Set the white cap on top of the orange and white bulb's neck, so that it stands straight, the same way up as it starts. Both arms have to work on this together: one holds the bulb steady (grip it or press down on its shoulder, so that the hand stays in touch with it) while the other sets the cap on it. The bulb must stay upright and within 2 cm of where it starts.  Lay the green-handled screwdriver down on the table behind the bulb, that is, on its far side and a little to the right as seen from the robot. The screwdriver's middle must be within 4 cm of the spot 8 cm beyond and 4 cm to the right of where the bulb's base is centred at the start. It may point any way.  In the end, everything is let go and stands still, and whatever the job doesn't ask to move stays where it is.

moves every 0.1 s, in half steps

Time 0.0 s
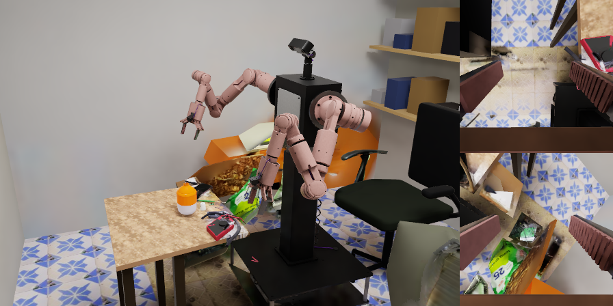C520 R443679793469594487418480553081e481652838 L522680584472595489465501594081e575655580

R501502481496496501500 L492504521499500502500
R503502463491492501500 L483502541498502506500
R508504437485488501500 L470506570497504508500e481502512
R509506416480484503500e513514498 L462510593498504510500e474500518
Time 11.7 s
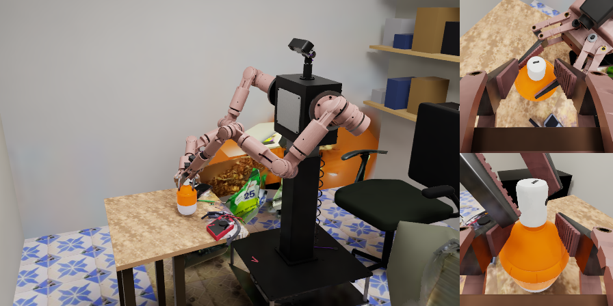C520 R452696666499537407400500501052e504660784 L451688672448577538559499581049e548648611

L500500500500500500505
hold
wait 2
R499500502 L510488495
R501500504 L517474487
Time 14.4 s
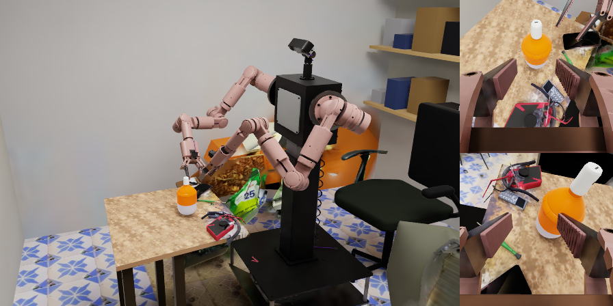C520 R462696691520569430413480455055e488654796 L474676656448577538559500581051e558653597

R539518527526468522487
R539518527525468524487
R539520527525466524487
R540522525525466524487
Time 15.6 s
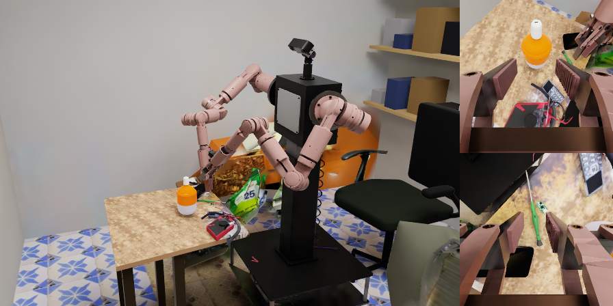C520 R476711699512597481464486408029e488637776 L474676656448577538559500581051e558653597

hold
hold
R499514497
R500528494
R502540494
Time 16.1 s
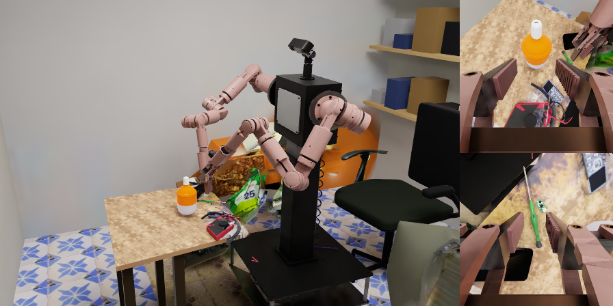C520 R476715699511597480463486408029e489637775 L474676656448577538559500581051e558653597

R503548492
R504540495
R505528498
R503518497
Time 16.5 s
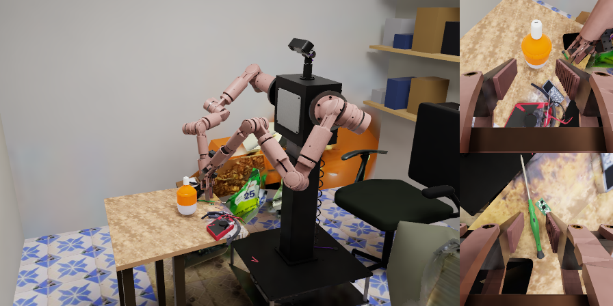C520 R476723698511597481463486408029e491638774 L474676656448577538559500581051e558653597

R503514499
R503508499501498498493
R502502501501498498493
R500498500500500500487
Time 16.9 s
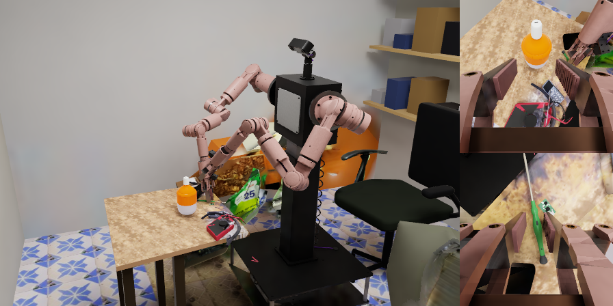C520 R477725698512597481464487408021e492638773 L474676656448577538559500581051e558653597

R498500499500500500487
R500500500500500500489
R502500501500500500492
R500500500500500500492
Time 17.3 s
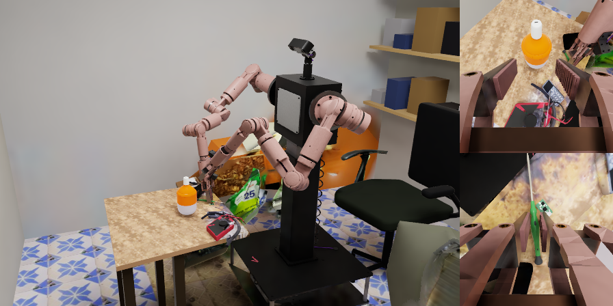C520 R477724697512597481464486408013e491638773 L474676656448577538559500581051e558653597

R500500500500500500495
hold
hold
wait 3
R501486498
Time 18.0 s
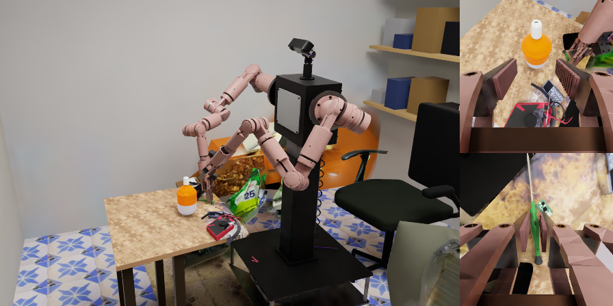C520 R477724697512597481464486408013e491638774 L474676656448577538559500581051e558653597

R500472500
R491458507494508498490
R484448513489518494490
R466456534485528488490
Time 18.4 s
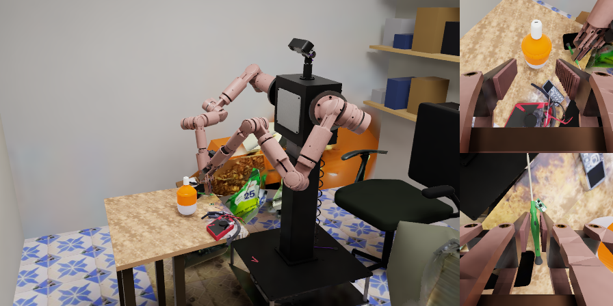C520 R475714699513596474455483412013e488641781 L474676656448577538559500581051e558653597

R451460548480536486490
R439470561480542484490
R439476561480542484490
R433478550480540484490
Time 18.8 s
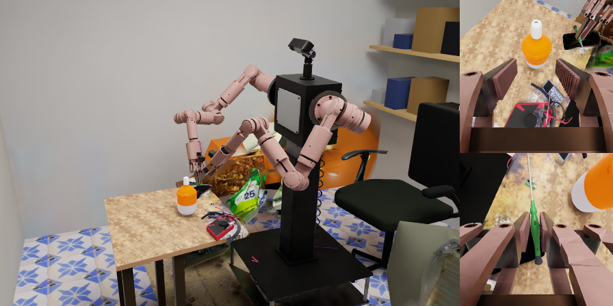C520 R463707710514588456429478433013e483650799 L474676656448577538559500581051e558653597

R427478537480540484490
R429484497480540486490
R433492463480540486490
R443496439480540484490
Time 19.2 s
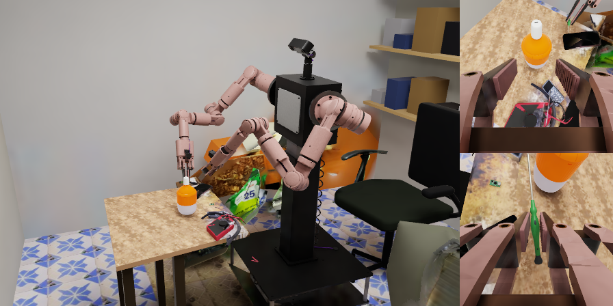C520 R447704708507579439410478462013e484654804 L474676656448577538559500581051e558653597

R451500431480540484490
R454500428478540484490
R454500428478540484490
R456504429478540484490
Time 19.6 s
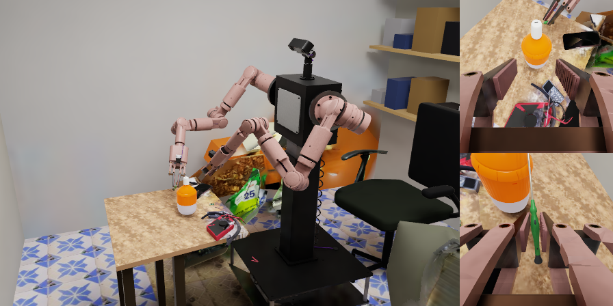C520 R436704692495568427401486494013e489655796 L474676656448577538559500581051e558653597

R456508429478540484490
R467532439479538482490
R478554449479538482490
R495562473487526489490
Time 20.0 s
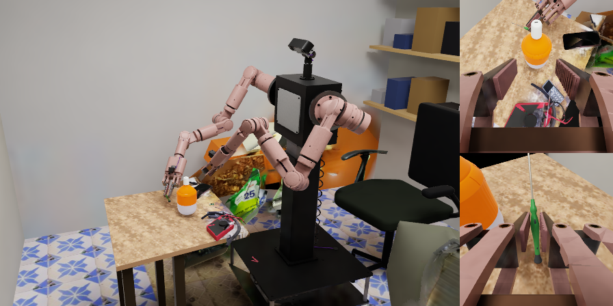C520 R429712681480558421403498523013e496656787 L474676656448577538559500581051e558653597

R510562491494512494490
R507548498497504497490
R506538500
R504524499
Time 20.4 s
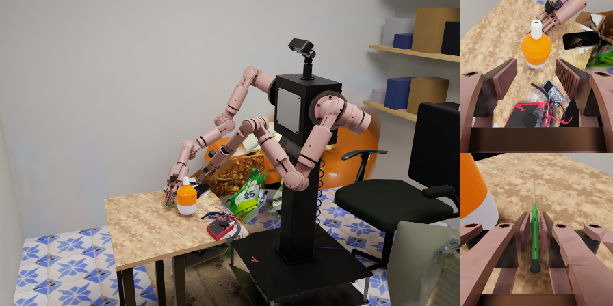C520 R429721680478557420404500526012e498657785 L474676656448577538559500581051e558653597

R504518499
R503510499
hold
hold
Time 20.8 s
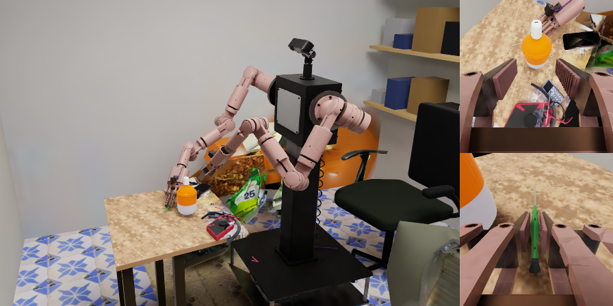C520 R430722680478557420404500526012e498656784 L474676656448577538559500581051e558653597

hold
R500500500500500500515
R499500502500500500515
R500500500500500500512
hold
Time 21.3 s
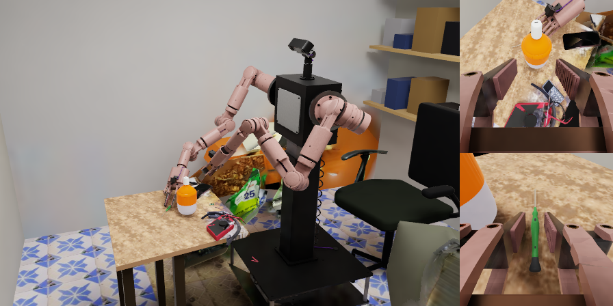C520 R430723680479557421404500526025e498656784 L474676656448577538559500581051e558653597

hold
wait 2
R500488506
R500474511
R498460523
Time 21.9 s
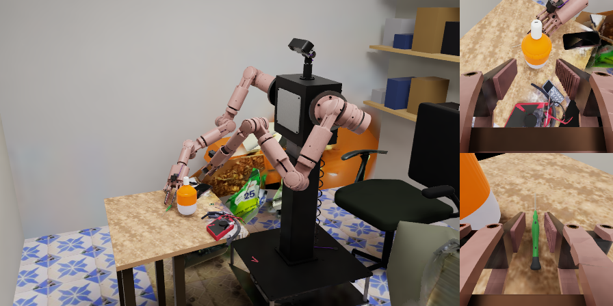C520 R430719682479557420404501527025e499658787 L474676656448577538559500581051e558653597

R495450532
R481446546
R469442557
R469454550502500501520
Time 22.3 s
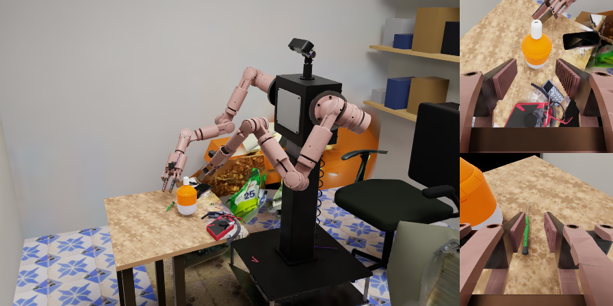C520 R426707691479557420403501526028e498661794 L474676656448577538559500581051e558653597

R473468539502500501520
R484484520500500500513
R496496505
hold
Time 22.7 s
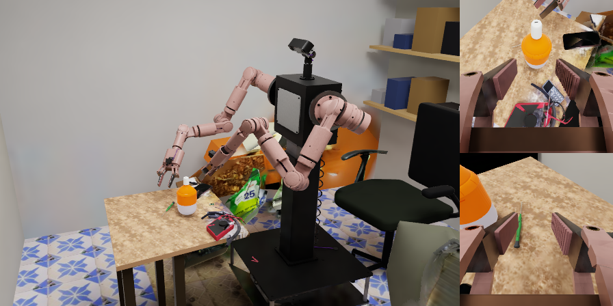C520 R423704695479557421404501527044e495661797 L474676656448577538559500581051e558653597

hold
hold
hold
hold
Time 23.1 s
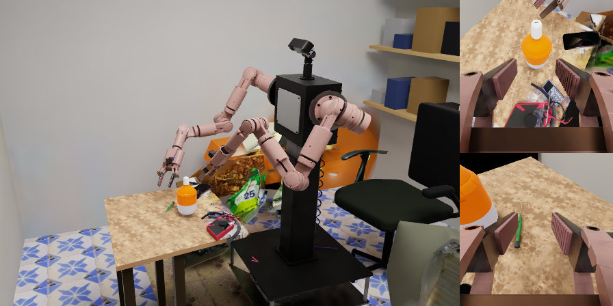C520 R423704695479557421404501527044e495661797 L474676656448577538559500581051e558653597

hold
hold
hold
hold
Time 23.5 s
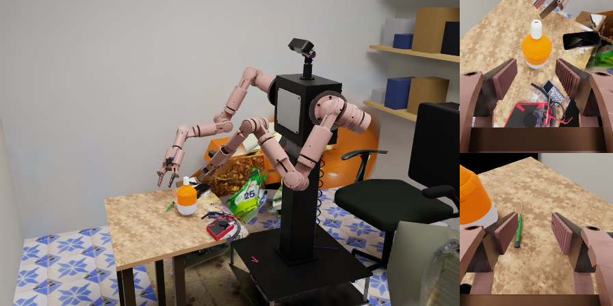C520 R423704695479557421404501527044e495661797 L474676656448577538559500581051e558653597

hold
hold
hold
hold
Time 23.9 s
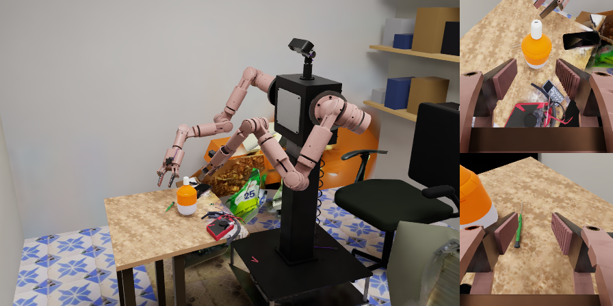C520 R423704695479557421404501526044e495661797 L474676656448577538559500581051e558653597

done
